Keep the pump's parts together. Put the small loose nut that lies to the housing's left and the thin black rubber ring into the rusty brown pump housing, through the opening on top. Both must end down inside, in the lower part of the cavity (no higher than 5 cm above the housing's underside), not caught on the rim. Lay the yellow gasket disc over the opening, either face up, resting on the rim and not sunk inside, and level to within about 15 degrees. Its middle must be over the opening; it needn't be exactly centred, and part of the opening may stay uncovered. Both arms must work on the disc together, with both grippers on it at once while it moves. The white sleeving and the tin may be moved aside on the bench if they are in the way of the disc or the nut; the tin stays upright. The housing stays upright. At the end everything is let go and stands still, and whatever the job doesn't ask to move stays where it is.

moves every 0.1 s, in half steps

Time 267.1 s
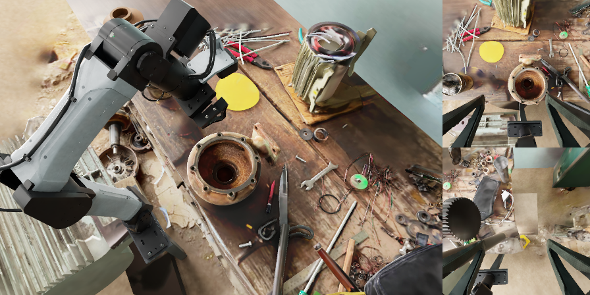C564 R607627188539588528556501417098 L495626339538588529559502419098

R495482506507502495500 L497500539515478491495
R488466511515504491500 L493498579529458482495
R476434511521510481494 L467524609539430477488
R462402513524516470494 L441536626547412473488
R445396533520516468488 L421550629548402472488
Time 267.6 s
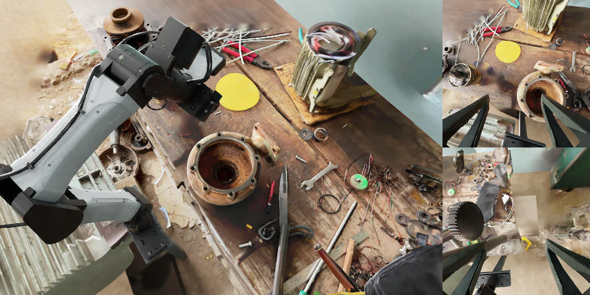C564 R605622188545584529552502414091 L489637351529582549580508441082

R437404557516510470488 L418550632552398470488
R433432587512502482488 L417550633555396469488
R432462605509496492489 L417550631556396468488
R435482607504496498488 L416550628558398469488
R438492601503498500490 L418554626556400471488
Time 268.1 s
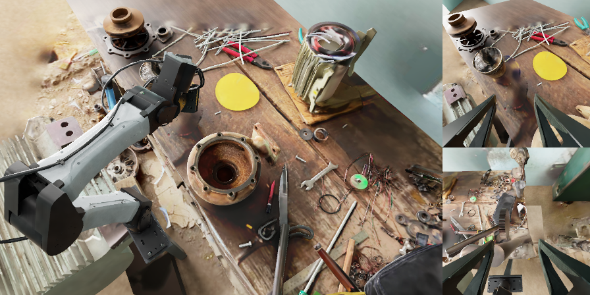C564 R590613209550578537559501419069 L473659371496568573600507498060

R439486602502496497488 L427570618551412474488
R441482604504494495492 L433578607546420478488
R445480612506490492489 L446588590539436483488
R450478618509484492492 L458596576533450488488
R465484625509480492489 L463592560522464492488
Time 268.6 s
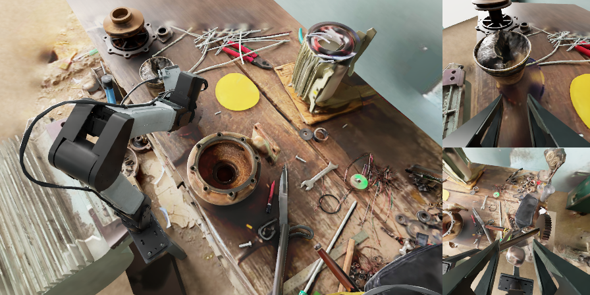C564 R575612232542579545573501432053 L464682386470560574593502535040

R477492632508476493492 L463584553515474497493
R484498636508474493488 L466548547511482499500
R483496637511472493492 L469524542508488499500
R482494632511474493489 L474496546510494500500
R482490626511474493493 L479486552510496500500
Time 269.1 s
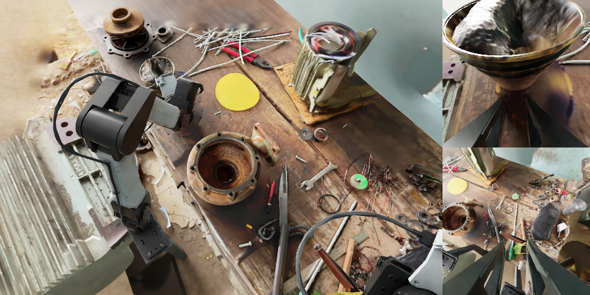C564 R568618261529580552587501451034 L457697392462560570589503546033

R486488601509480495494 L484484556508500499500
R492488575508486496500 L486488556506502499500
R495482542508492496500 L480488558506500499500
R496476525509494495500 L476486560507498501500
R498474516509496495500 L475486554507496501500
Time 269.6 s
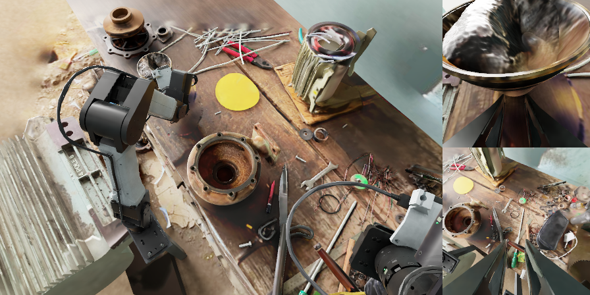C564 R566620271525581554590501457030 L453698400462560570589503546033

R497476513509496495500 L477486545506496499500
R497476513509496495500 L495486516499504502500
R497476513508496496500 L510486490489510504500
R498478512508496496500 L524486457473532509500
R499486507505498497500 L532484431457550509500
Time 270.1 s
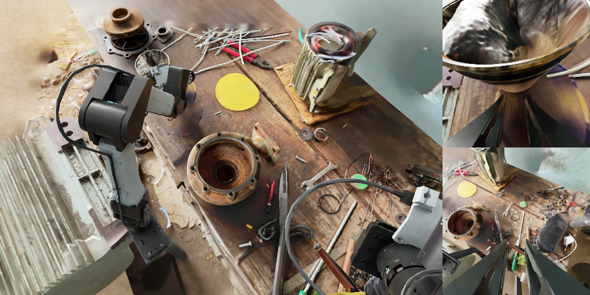C564 R566617272526578557590501457030 L453697399464564568591507541033

R499500504 L526478413444570509500
R499504502 L516488403433580511500
R500506500 L502500394424584512500
R500506500 L494506388422586512500
R500506500 L498494393423588510500
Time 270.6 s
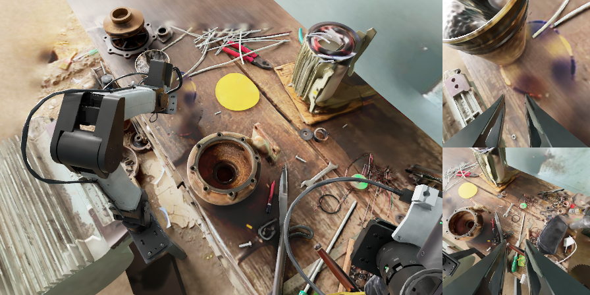C564 R566616273526577558591500458030 L452693384486585550598519495033

R501506498 L502474404428588507500
R501506498 L502464414435586505500
R501506498 L499462418437584506500
R501506498 L498476432445574505500
R501506498 L498492448452566506500
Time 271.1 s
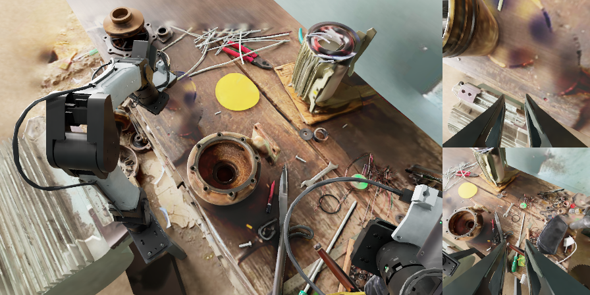C564 R566617273526577558591500458030 L450685376497597526583517447033

R501504498 L497532452459548503500
L498558455466534501500
L501558457474520497500
L502554458478510495500
L503538467484506495500
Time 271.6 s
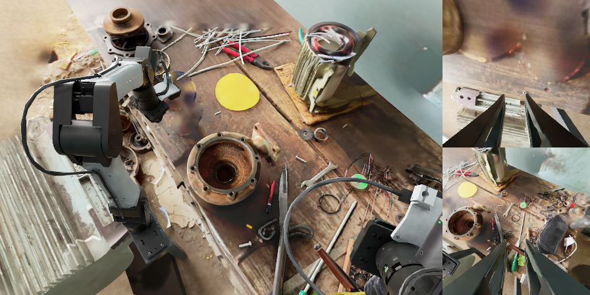C564 R566617273526578557591500458030 L449693371497599511573510432033

L503522477488504496500
L502514484491502495500
L504512485492502494500
L504512485492502494500
L504512482491502495500
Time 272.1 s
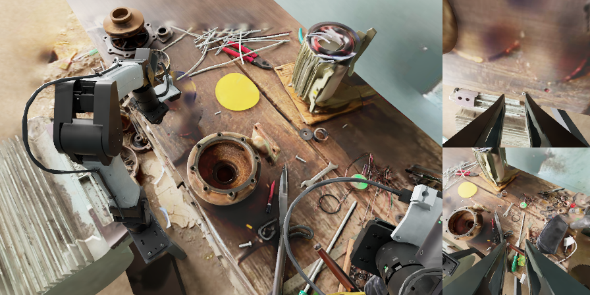C564 R566617273526578557591500458030 L449694371498599510573509432033

L504510485492502497500
L503508487494500498500
L502504488
L502502491
L499500494
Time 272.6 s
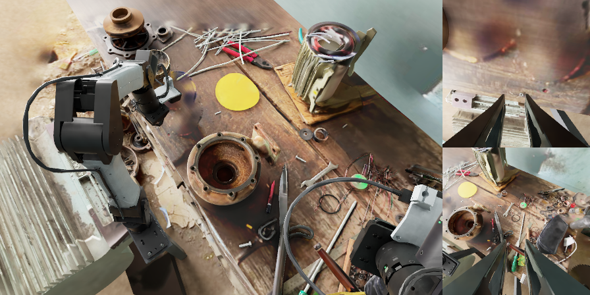C564 R566617273526578557591500458030 L449695370499600508572506431033

L499500494
L499500494
L499500494
L499500494
hold
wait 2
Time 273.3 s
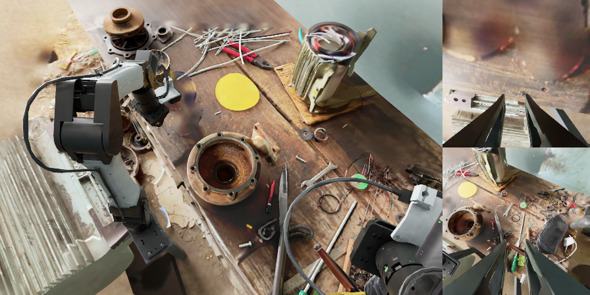C564 R566617273526578557591500458030 L449695369499600507572506431033

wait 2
R503504510 L500504497497500500494
R505510522 L502508494496502499494
R510526541499502502500 L503518490493502499490
R514536560499502502500 L503526487490502500493
R514542572498502503500 L503528487490502500500
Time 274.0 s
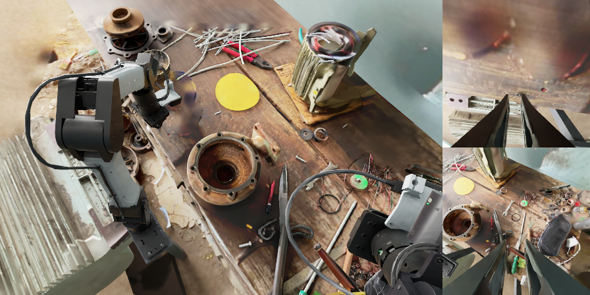C564 R567624278524581553591500459030 L449698367499600503572503431021

R515544578496502502500 L503526490490502500500
R516540579499504502500 L504518495494502501500
R516536576499506502500 L504512498496502499500
R516536574499506502500 L503508500
R518538573497506500500 L503508500
